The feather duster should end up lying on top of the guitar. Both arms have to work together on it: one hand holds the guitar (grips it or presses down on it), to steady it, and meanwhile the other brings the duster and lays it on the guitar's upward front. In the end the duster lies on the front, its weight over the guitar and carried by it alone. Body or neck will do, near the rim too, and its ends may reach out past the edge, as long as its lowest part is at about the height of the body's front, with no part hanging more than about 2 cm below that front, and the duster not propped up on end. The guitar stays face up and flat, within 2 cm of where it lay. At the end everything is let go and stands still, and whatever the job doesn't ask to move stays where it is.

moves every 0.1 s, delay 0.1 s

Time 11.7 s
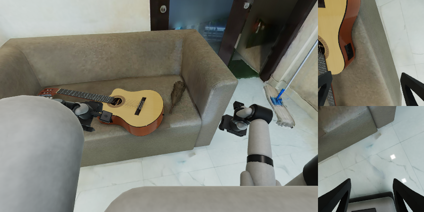C547 R581659364493590544594520474055e563608269 L427649367509594533478534409089e417567268

B517511500
B517511500
B517511500
B516511500
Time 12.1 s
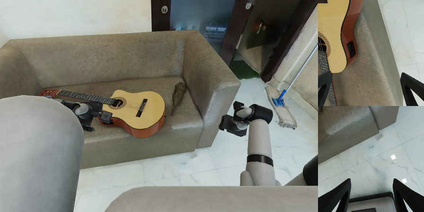C547 R581659364493590544594520474055e563608269 L427649367509594533478534409089e417567267

B516510500
B516510500
B516510500
B517511500
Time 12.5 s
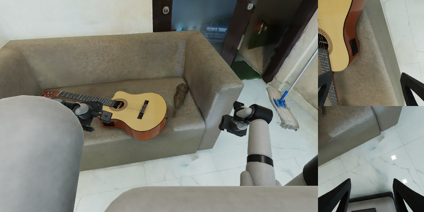C547 R581659364493590544594520474055e563608269 L427649367509594533478534409089e417567268

B517511500
B517511500
B516511500
B516510500
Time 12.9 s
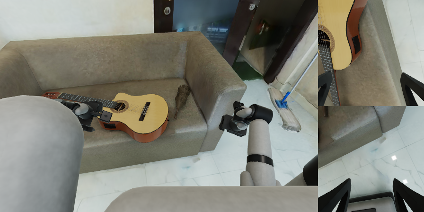C547 R581659364493590544594520474055e563608269 L427649367509594533478534409089e417567268

B516510500
B516510500
B516511500
B516511500
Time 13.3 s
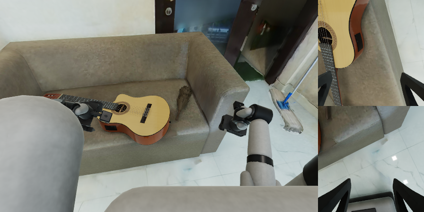C547 R581659364493590544594520474055e563608269 L427649367509594533478534409089e417567268

B516511500
B517511500
B517510500
B517510500
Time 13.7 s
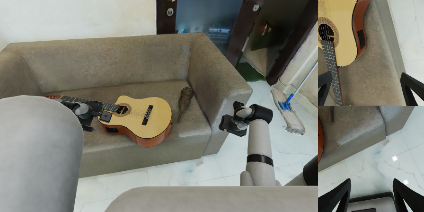C547 R581659364493590544594520474055e563608269 L427649367509594533478534409089e417567268

B516510500
B516511500
B516511500
B516511500
